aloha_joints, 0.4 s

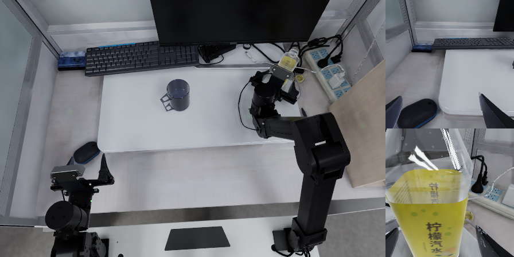R joints 12 124 61 50 47 11, 528 -328 43, 79 -58 -18, -59 -80 0, 87. L joints 0 3 2 -5 0 -3, 249 305 95, 99 3 -15, 4 -100 3, 87. Camera 39 3 782, 39 -1 -92, -5 -100 -1
[0.003, 0.051, 0.026, -0.084, -0.005, -0.045, 1.00, 0.203, 2.172, 1.060, 0.866, 0.822, 0.185, 1.00]

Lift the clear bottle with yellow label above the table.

[0.003, 0.051, 0.026, -0.084, -0.005, -0.045, 1.00, 0.178, 2.194, 1.106, 0.846, 0.775, 0.173, 0.53]
